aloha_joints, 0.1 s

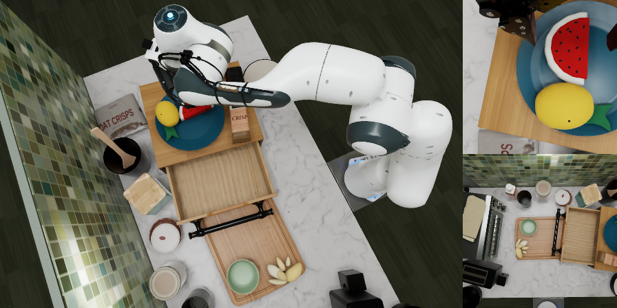R joints -44 29 0 -76 0 108 -47, 519 -500 233, 1 0 -100, -4 100 0, 89. Camera 551 -66 1127, -9 -21 -97, -92 39 1
[-0.771, 0.503, 0.005, -1.328, 0.002, 1.890, -0.821, 1.00]

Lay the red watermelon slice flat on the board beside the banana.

[-0.770, 0.517, 0.004, -1.422, 0.002, 1.992, -0.808, 1.00]
